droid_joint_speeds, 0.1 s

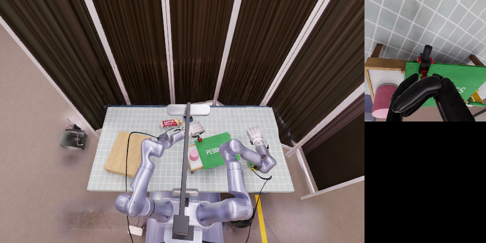R joints 96 -84 -96 -107 -30 87 39, 438 -406 230, -3 17 -98, 98 20 0, 0, tips -23 96 97, -46 101 126, -43 80 79, -55 82 65, -70 76 55. L joints -108 -97 33 -59 48 45 -15, 502 -78 148, -21 -30 -93, 52 -84 15, 24, tips 24 93 110, 50 110 136, 44 69 83, 55 73 67, 70 70 57. Camera -106 -2 1348, 51 3 -86, 4 -100 -1

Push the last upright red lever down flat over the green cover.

[0.00, 0.00, 0.00, 0.00, 0.00, 0.00, 0.00, 1.00, 0.000, 0.000, 0.000, 0.000, 0.000, 0.000, 0.000, 0.000, 0.000, 0.000, 0.000, 0.000, 0.000, 0.000, 0.000, -0.03, -0.18, 0.27, 0.68, 0.84, -0.21, -0.69, 0.68, 0.000, 0.000, 0.000, 0.000, 0.000, 0.000, 0.000, 0.000, 0.000, 0.000, 0.000, 0.000, 0.000, 0.000, 0.000]
